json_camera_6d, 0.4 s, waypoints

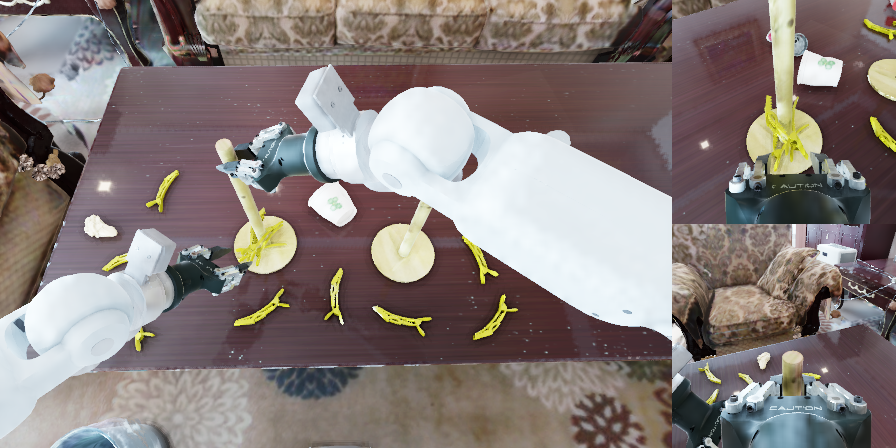R -159 -89 503, -81 -4 58, 34 -84 42, 22. L -184 63 659, 33 -14 93, 85 48 -23, 50. Camera 707, 1 -45 -89
{"right": {"position": [-0.159, -0.089, 0.503], "rotation": [-0.467, -0.543, -0.698, 0.344, -0.839, 0.422], "gripper": 0.022}, "left": {"position": [-0.184, 0.063, 0.659], "rotation": [0.414, -0.867, -0.277, 0.848, 0.478, -0.230], "gripper": 0.050}}

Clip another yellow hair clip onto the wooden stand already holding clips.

{"right": {"position": [-0.158, -0.087, 0.504], "rotation": [-0.470, -0.544, -0.695, 0.342, -0.838, 0.425], "gripper": 0.008}, "left": {"position": [-0.278, 0.032, 0.670], "rotation": [0.392, -0.890, -0.232, 0.873, 0.440, -0.212], "gripper": 0.050}}
